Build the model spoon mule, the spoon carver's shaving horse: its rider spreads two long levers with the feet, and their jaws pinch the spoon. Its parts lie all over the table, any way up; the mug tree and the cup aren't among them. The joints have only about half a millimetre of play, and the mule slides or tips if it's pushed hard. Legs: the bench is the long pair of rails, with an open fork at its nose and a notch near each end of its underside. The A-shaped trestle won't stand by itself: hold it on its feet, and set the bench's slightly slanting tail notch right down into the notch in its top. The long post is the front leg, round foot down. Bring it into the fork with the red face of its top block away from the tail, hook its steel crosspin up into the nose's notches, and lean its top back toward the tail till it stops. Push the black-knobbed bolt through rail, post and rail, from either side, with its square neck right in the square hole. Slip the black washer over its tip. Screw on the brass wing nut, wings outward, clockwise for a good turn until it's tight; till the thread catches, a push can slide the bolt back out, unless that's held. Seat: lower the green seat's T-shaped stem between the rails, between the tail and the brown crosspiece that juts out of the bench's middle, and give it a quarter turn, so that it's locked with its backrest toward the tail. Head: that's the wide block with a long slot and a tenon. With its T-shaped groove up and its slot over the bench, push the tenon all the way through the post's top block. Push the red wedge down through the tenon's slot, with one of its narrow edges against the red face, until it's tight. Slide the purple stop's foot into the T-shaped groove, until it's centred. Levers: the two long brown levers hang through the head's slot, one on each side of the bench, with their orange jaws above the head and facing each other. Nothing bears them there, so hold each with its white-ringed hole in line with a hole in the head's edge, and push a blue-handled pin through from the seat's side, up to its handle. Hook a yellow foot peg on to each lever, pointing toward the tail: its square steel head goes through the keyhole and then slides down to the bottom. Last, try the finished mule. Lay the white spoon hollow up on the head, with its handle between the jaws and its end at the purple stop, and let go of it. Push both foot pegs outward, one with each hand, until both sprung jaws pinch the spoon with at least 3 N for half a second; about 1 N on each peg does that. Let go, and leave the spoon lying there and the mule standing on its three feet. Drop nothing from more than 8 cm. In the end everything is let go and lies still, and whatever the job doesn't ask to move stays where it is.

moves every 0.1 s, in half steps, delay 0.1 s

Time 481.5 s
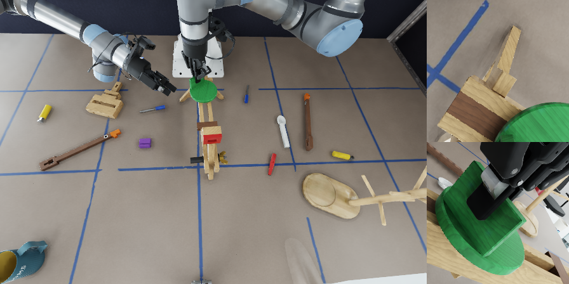C565 R475634360583537458491435425083 L494628371500600500562500422011

L514504511502536499490
L514504511502536499490
L514504511502536499490
L514504511502536499490
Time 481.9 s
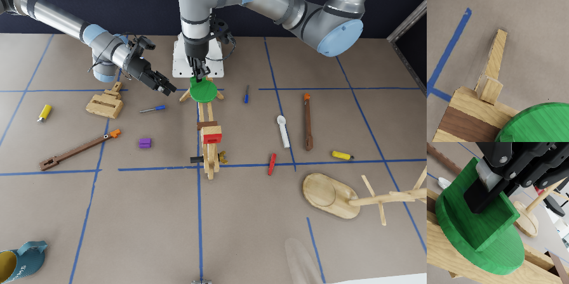C565 R475634360583537458491435425083 L495628372500600500550500413011

L511504509502528499490
L511504509501526498490
L511504507501526498490
L511504507499522498490
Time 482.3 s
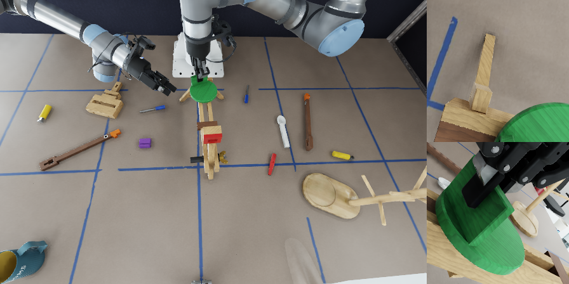C565 R475634360583537458491435425083 L496628373500600500538500408011

L511504507500524500490
L511504507500524500490
L511504507502524499490
L510504505502524499490
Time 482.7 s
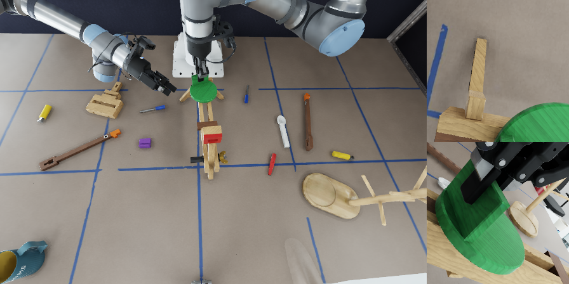C565 R475634360583537458491435425083 L497628373500600499529499404011

L510504505501524498490
L510504505501524498490
L512504505501524498490
L512504505502524499490
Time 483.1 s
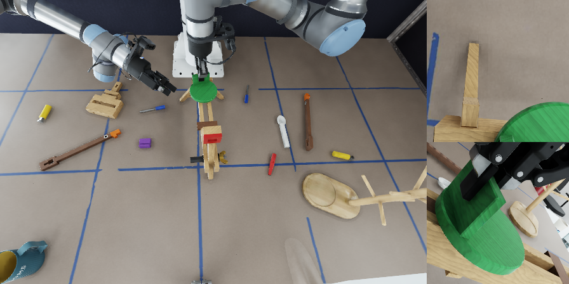C565 R475634360583537458491435425083 L498628373500600499519499402011

L512504505502520499490
L510504505502518499490
L509504503502518499490
L509504503501512498490
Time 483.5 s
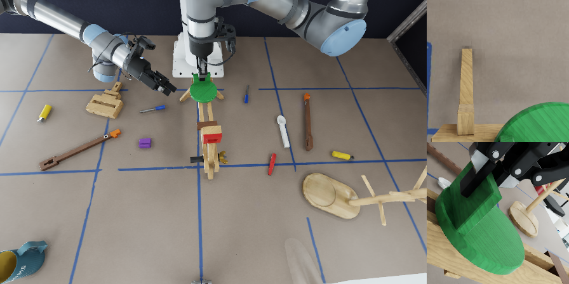C565 R475634360583537458491435425083 L498628373500600499510499401011

L507504504501508498490
L507504502
L505504503
L505504503
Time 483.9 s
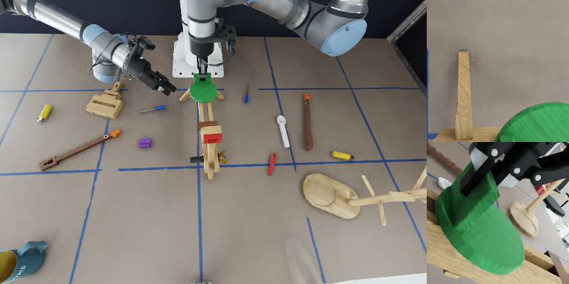C565 R475634360583537458491435425083 L499628373500600499506499400011

L505504503
L505502503
L505502503
L505502503
L505502503
L505504503
L503502503
L503502503
L502502501
L500500500
L500500500500500500514
L500500500500500500511
L500502500500500500511
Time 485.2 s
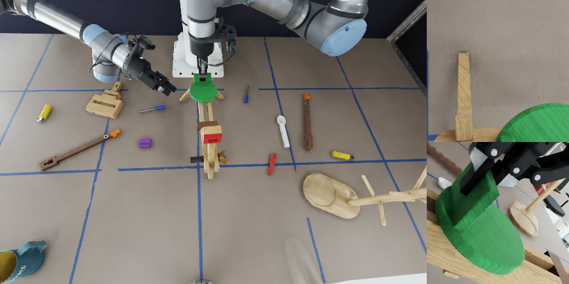C565 R475634360583537458491435425083 L499628374501600500506500400011

L500502500500500500511
L500502500500500500511
hold
hold
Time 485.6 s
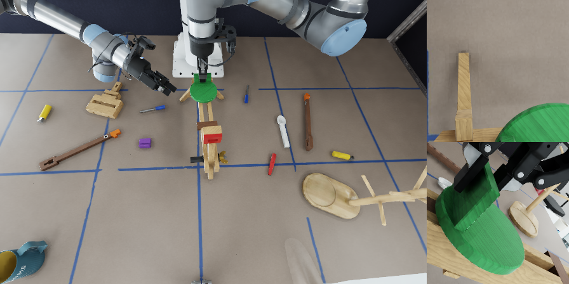C565 R475634360583537458491435425083 L499628374500600500506500400022

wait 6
L500492500
L500484500
L500472500
L498462501
L498454499
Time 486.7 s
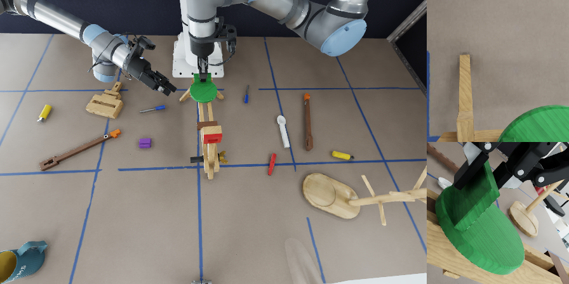C565 R475634360583537458491435425083 L499627374501600500506500400022

L499450498
L499450496
L499452496
L497456497
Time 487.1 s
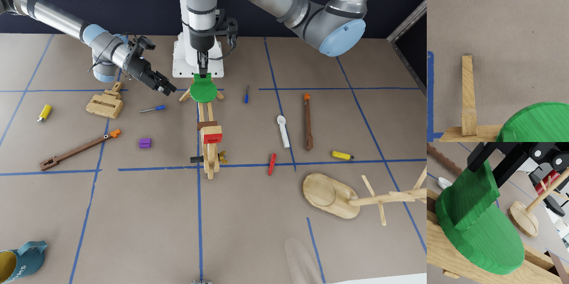C565 R475634360583537458491435425083 L499622374501600500506500400022

L497462497
L498472499
L498480499
L499486498
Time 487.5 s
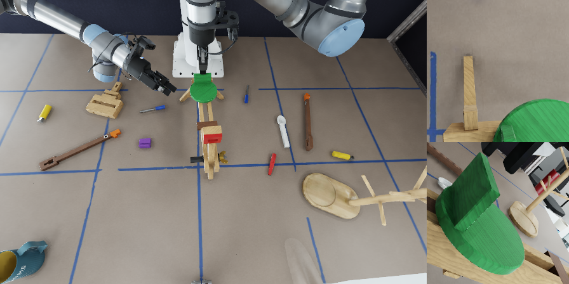C565 R475634360583537458491435425083 L499618374501600500506500400022

L499490498
L499492496
L497494497
L498496499
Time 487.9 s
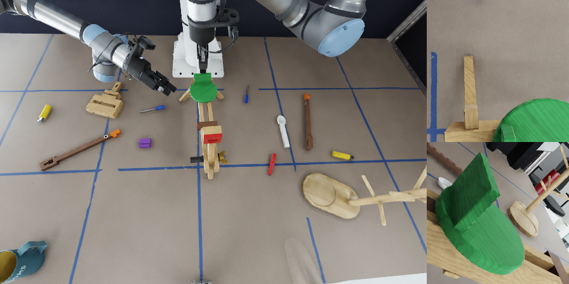C565 R475634360583537458491435425083 L499617374501600500506500400022

hold
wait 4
R498502499499500502500
R492506494495496510500
R482512489489492520500
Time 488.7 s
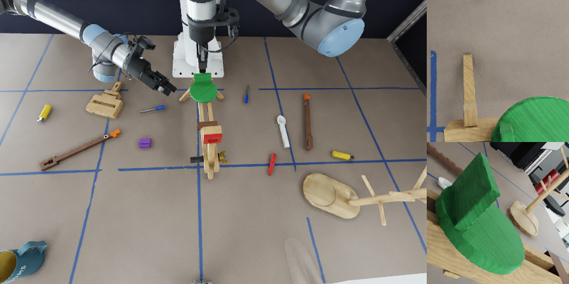C565 R475634360583537458491435425083 L499616374500600500506500400022

R468520482483488534500
R451528475479482548500
R431534471475476562500
R409538467474470573500
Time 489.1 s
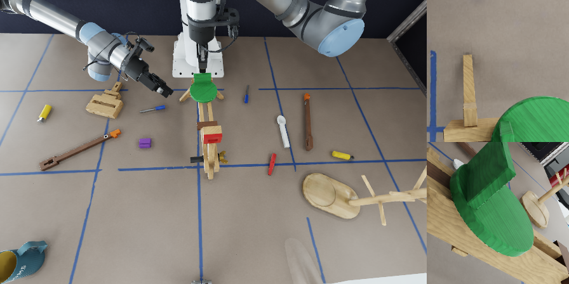C565 R471636358579545459503430429083 L499616374500600500506500400022

R386540467472466581500
R361540468476460588500
R340536475480456594500
R320528483487454596500
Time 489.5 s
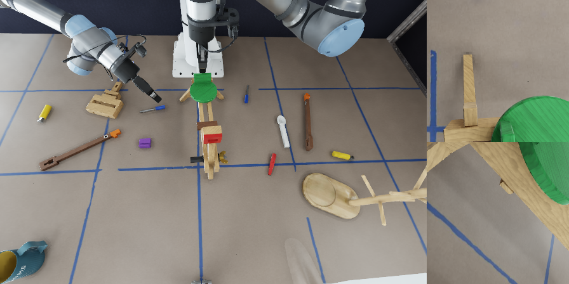C565 R459641354566565463536429440083 L499616374500600500506500400022

R302516494494452593500
R289504506502452591500
R283490521511452585500
R283478535517454578500
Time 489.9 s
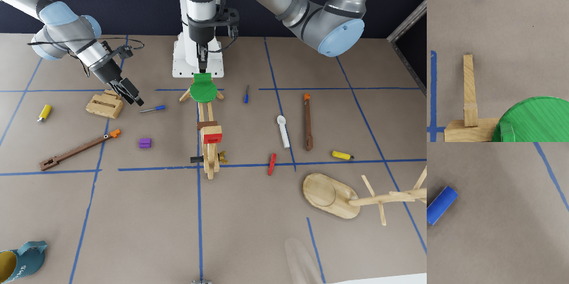C565 R436644353543586470572448454083 L499617374500600500506500400022

R291466548523458570500
R303458559526462561500
R321452564530468552500
R342448566530472543500
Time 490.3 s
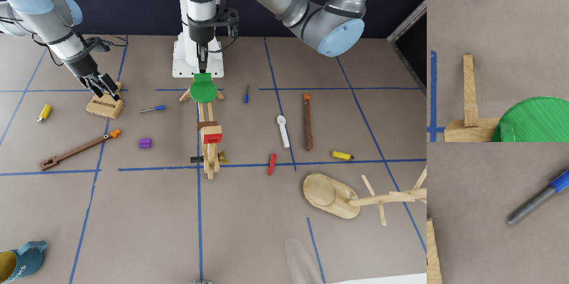C565 R411641357518597484591477466083 L499617374501600500506500400022

R368450562527478534500
R397456554524484526500
R427466543518488518500
R454476528512492511500
